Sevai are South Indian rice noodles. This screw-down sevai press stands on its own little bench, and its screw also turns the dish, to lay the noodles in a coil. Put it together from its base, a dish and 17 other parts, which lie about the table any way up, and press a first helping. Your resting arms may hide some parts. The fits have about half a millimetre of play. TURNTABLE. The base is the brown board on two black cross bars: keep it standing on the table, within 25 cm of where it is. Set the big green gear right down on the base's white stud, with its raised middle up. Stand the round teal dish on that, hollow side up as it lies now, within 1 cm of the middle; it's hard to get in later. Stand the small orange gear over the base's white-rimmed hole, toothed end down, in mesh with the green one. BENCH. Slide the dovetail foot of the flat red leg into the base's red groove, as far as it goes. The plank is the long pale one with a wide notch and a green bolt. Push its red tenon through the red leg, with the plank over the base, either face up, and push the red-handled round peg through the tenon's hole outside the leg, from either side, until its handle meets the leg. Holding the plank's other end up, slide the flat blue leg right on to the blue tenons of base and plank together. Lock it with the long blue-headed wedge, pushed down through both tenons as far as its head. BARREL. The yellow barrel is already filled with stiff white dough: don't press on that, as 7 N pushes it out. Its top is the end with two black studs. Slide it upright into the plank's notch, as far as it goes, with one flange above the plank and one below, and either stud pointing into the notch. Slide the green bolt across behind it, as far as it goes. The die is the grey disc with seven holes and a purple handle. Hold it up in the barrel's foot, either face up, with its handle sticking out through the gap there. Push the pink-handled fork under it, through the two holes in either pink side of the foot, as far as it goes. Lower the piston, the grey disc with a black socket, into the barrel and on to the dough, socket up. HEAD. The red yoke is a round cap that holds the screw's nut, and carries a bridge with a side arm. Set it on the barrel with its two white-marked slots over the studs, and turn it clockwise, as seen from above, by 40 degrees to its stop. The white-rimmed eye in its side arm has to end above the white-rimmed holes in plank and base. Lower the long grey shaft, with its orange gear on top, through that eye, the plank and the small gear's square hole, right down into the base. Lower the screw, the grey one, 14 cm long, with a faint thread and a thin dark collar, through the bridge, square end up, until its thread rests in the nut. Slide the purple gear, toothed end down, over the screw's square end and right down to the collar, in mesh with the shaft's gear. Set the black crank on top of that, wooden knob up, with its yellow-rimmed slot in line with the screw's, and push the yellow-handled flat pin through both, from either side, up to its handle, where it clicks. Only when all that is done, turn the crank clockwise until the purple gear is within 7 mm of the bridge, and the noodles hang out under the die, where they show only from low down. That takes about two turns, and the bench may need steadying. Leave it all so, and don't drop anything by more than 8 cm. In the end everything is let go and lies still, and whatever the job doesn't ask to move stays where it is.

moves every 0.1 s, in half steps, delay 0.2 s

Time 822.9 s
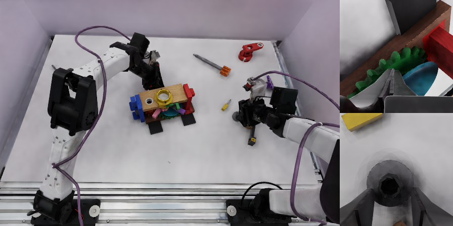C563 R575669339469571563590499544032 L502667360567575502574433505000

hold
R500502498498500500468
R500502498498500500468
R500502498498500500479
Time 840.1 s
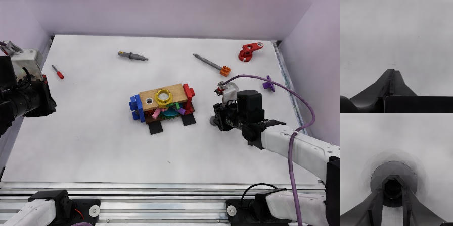C563 R551668334466571561587501548017 L419624323494572569600500509000

R502438493
R503460489
R504482484
R504496484
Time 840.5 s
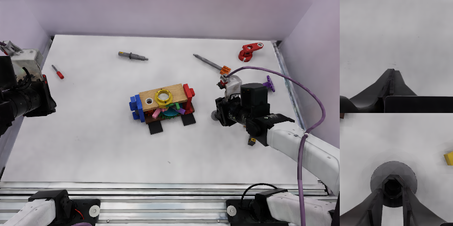C563 R550659335465570563587500548017 L419624323494572569600500509000

R505498486
R504494491
R502492493
R503492495
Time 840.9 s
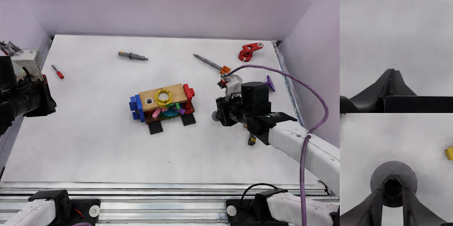C563 R551659334466572561587501548017 L419624323494572569600500509000

R501494498
hold
hold
hold
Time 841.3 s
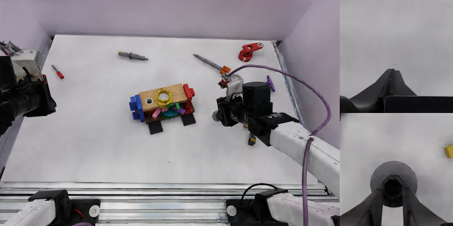C563 R551658333466571561587500548017 L419624323494572569600500509000

hold
R496494493496502499490
R493486487489504497490
R473460492491502496490
R454432505
R434412514500496498490
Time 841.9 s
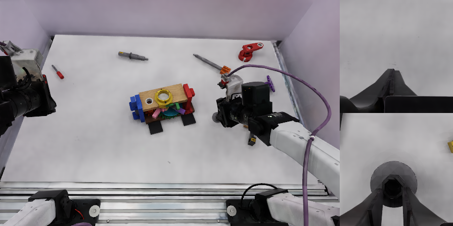C563 R550657332466573559588502548017 L419624323494572569600500509000

R422408517500494498490
R412416520498494499490
R408434521493494498490
R414460517491496496490
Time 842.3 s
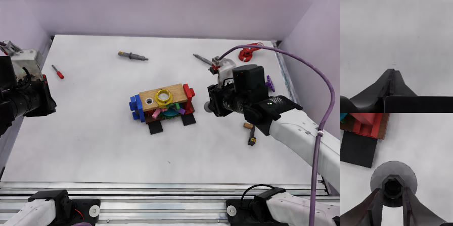C563 R538641336462570561585501552017 L419624323494572569600500509000

R424474517493496496490
R428482516495498497490
R453492512
R447496517500498498490
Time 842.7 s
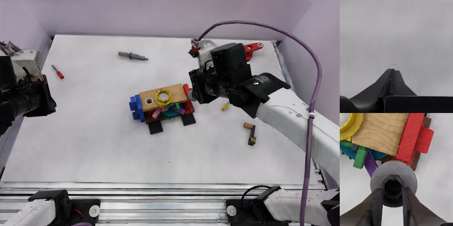C563 R523630339458570558582502557017 L419624323494572569600500509000

R439498521500496498490
R420496528502494500490
R432498523
R437510520502496500490
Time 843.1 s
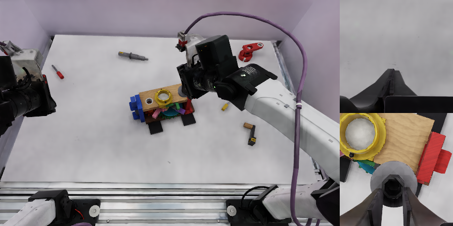C563 R514628341456569557581502559017 L419624323494572569600500509000

R441516521504496499490
R438518526504496501490
R438518526505496503490
R458520521505498503490
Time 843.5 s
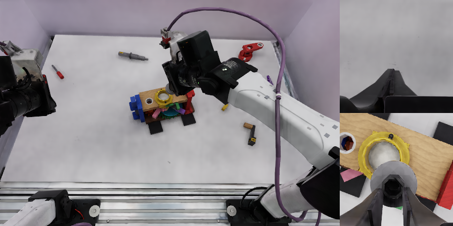C563 R505628343454570555578503562017 L419624323494572569600500509000

R475518516
R485518514506502501490
R488522511
R493532506501502498490
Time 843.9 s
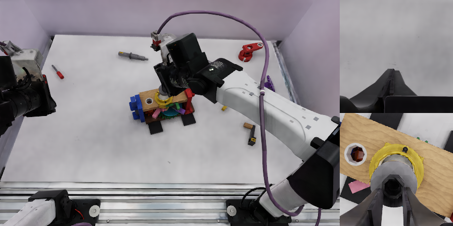C563 R500631344453570554577503564017 L419624323494572569600500509000

R495540503
R496544501497500497490
R496544501
R495536503
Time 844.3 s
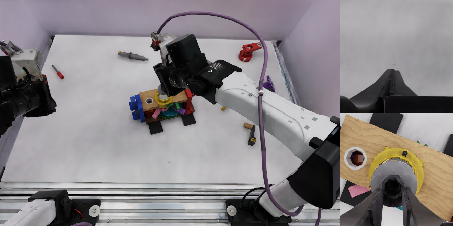C563 R500632344453569555577503563017 L419624323494572569600500509000

R495532503
R493528506
R493528506
R493528504
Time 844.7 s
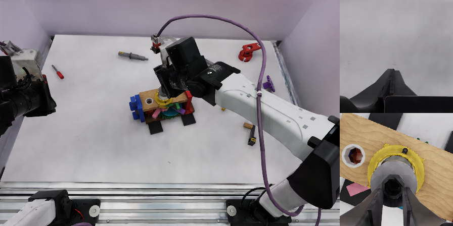C563 R500633344453570554577503563017 L419624323494572569600500509000

R495528503
R497526503
R497518503
R497504503
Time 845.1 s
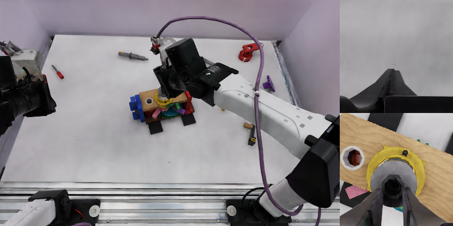C563 R499635345453570554577503563017 L419624323494572569600500509000

R496496501
R498494500
hold
hold
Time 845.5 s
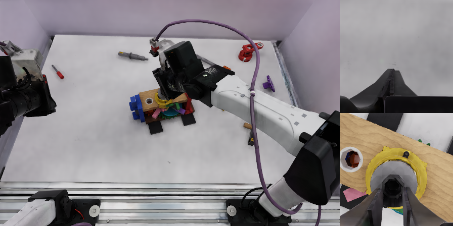C563 R499637345453570554577502563017 L419624323494572569600500509000

R504498499
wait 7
R500500500
R500502502
R500506502
R500510502500502502490
R500512502
R499510504
R499510504
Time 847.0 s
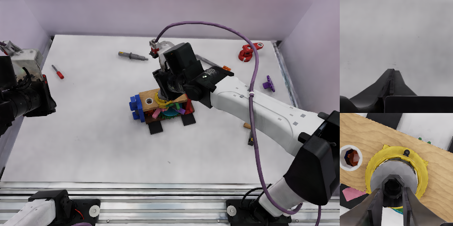C563 R499639344454571554577502563017 L419624323494572569600500509000

R500512502500502500490
R500510500
R500506500
R500504500
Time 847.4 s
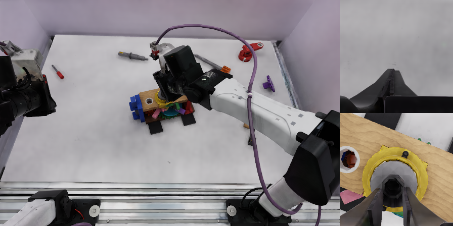C563 R499640345454570555578502563018 L419624323494572569600500509000

R500504500
R500504500
R500504500
R500504500
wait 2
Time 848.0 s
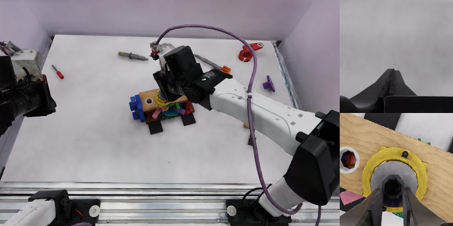C563 R499640345454570555578502563018 L419624323494572569600500509000

R500504500
R500504500
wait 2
R498506500500498500490
R497510503
R497514503
R498518500
R500518500
R500512500
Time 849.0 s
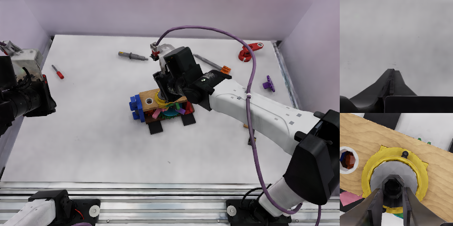C563 R499641345454570555578502562018 L419624323494572569600500509000

R498508500
R500504500498498499514
R500502500498496499507
R500502500498498499506
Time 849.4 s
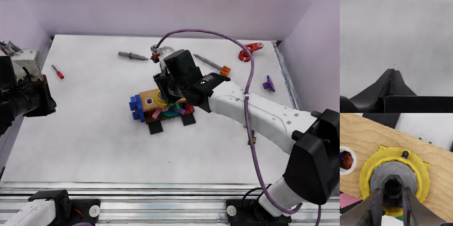C563 R499643345454570555578502562018 L419624323494572569600500509000

hold
hold
hold
hold
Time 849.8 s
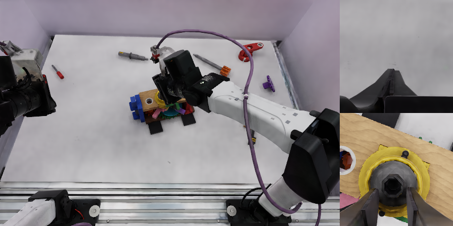C563 R499644345454570555578502562024 L419624323494572569600500509000

R498496500
R498496500
R498496500
R498496500
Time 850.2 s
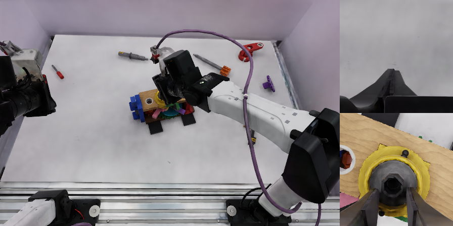C563 R499644345455571554578502562024 L419624323494572569600500509000

R498496500
R498496500
R498496500
R498496500
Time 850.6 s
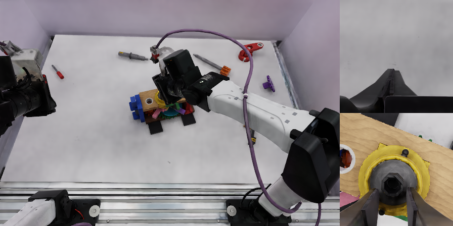C563 R499644345455571554578502563024 L419624323494572569600500509000

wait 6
R498498500
R498498500
R511492487498500499500
R524484473495500495500
R533462467498500499500
R540440463500500500500
R559440488505506503500
R572452517507512504500
R581472538507516502500
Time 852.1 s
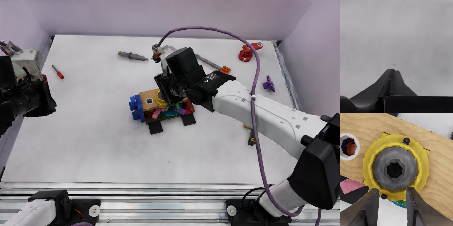C563 R501639342454571554577503563024 L419624323494572569600500509000

R585494545504518499540
R581502544502518500540
R577500545504516501540
R555500530505512503515
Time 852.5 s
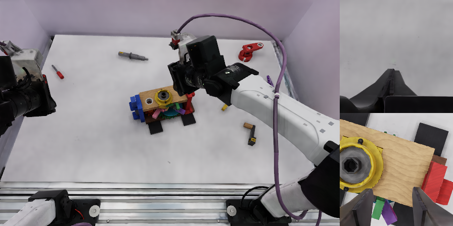C563 R513633349457567560583502556048 L419624323494572569600500509000

R553500532507512502511
R555500538509512504500
R567502547509516504500
R557504538507514502500
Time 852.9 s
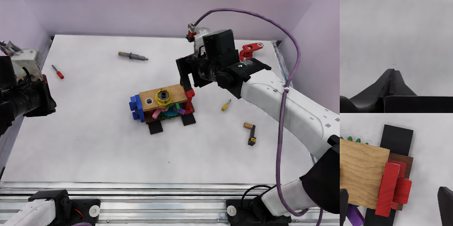C563 R522632356462567564587502549076 L419624323494572569600500509000

R557510539507514502500
R554516542507512502500
R564520552509516502500
R554526542506514501500
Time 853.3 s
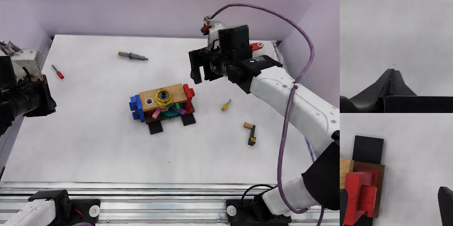C563 R532631362467563570591502542077 L419624323494572569600500509000

R556532544504514501500
R554534544504514501500
R564536552504516501500
R556534542504514499500
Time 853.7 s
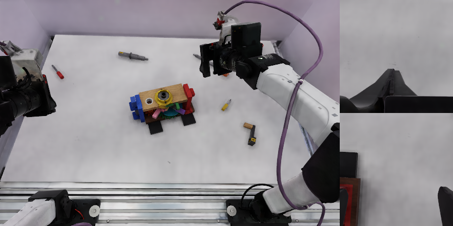C563 R541631369471560574594502535077 L419624323494572569600500509000

R556532544506514501500
R555526546508514500500
R563528556510516500500
R552526545506514501500
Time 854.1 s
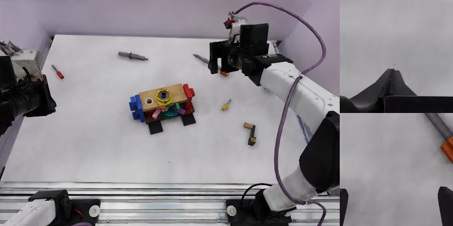C563 R550635375477560577596502527077 L419624323494572569600500509000

R557526548506514501500
R556518552510514500500
R565516562515518501500
R550510552513514501500
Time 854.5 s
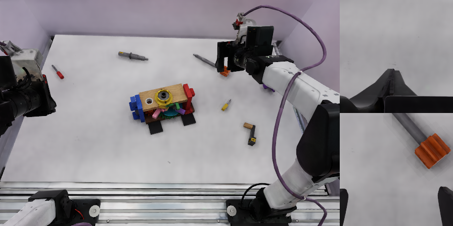C563 R559640381483560578598502520077 L419624323494572569600500509000

R556514552513516501500
R557514554512516499500
R567518564515520501500
R556516550512516499500
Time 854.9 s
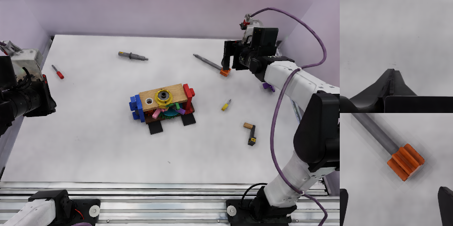C563 R567644387488558581599502514077 L419624323494572569600500509000

R559522547510518500500
R560520551510518500500
R567522562514520499500
R575532562512524499500
